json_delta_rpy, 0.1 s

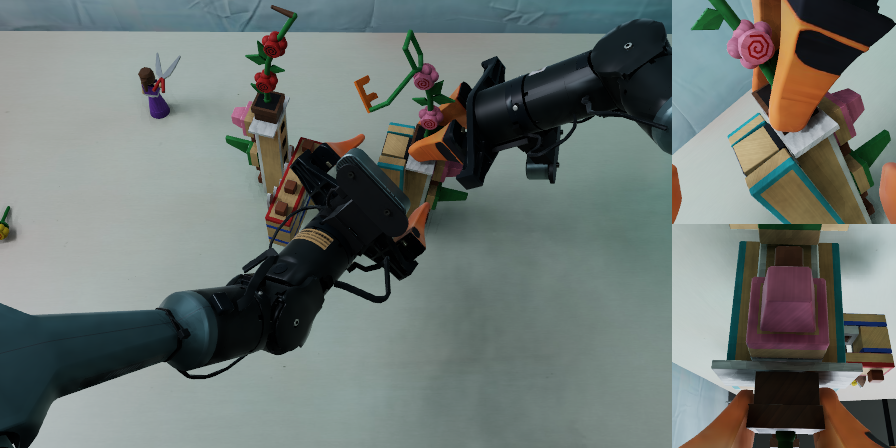R 384 -129 185, 20 67 -71, -95 30 1, 31. L 334 -78 177, 79 -54 -28, -61 -69 -40, 99. Camera -11 -3 706, 48 -3 -88, -2 -100 2

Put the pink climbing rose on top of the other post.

{"right": {"position": {"x": -3.3, "y": 0.4, "z": 0.1}, "grip": 0.00}}
